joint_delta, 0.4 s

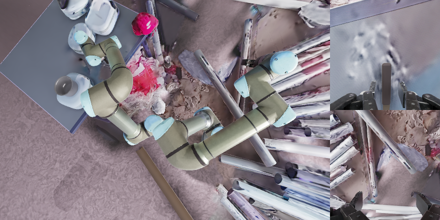R joints 44 -127 109 -95 -71 -40, 371 -282 888, 48 -3 -88, 4 100 -2, 88. L joints 129 -71 94 -123 -91 -11, 418 711 632, 13 9 -99, -77 63 -5, 40. Camera -109 6 1667, 20 15 -97, 20 -97 -11

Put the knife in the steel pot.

L499508513480500499496
